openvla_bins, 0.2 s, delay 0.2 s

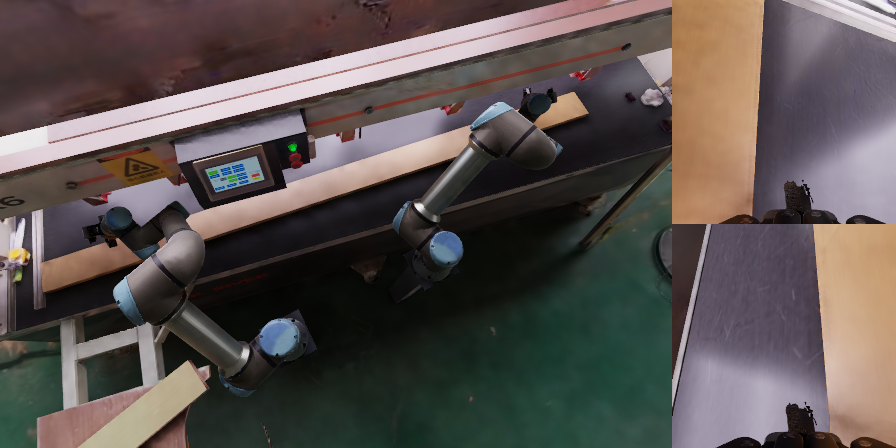R 840 -537 1616, 32 -32 89, 28 93 23, 1. L -894 40 1417, -63 19 75, -31 -95 -3, 0. Camera 1387, 0 -33 -94

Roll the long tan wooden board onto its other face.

127 128 135 128 128 128 2 128 131 135 128 128 128 2
